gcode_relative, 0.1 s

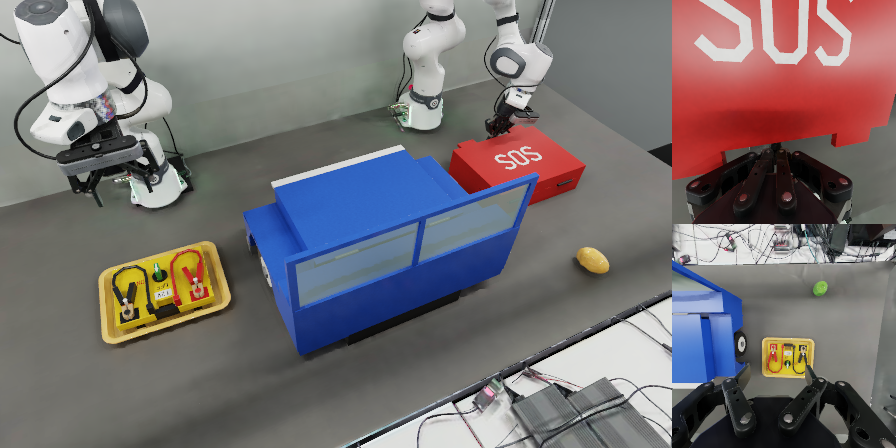R 567 -555 480, 2 1 -100, 1 -100 -1, 84. L 279 632 78, -9 -24 -97, 2 -97 24, 0. Camera 1335 -459 1077, -64 29 -71, 41 91 0

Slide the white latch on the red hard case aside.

T1 G91 G1 X0.0 Y0.0 Z0.0 A0.0 B0.0 C0.0 S85.0
T2 G91 G1 X-1.7 Y-1.0 Z9.7 A0.0 B0.0 C0.0 S0.3
